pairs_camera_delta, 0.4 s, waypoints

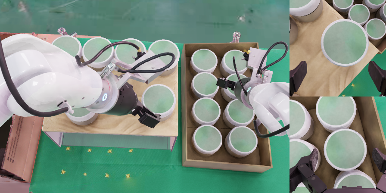R 294 -38 979, 12 -14 98, 97 22 -9, 96. L -1 17 769, 32 10 94, 66 69 -30, 96. Camera 969, 0 -39 -92

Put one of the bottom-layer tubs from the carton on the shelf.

R: position x=+1 y=+0 z=+3 grip=+1 | L: position x=-70 y=+3 z=-3 rotation rx=-1.4 ry=-2.6 rz=-1.9
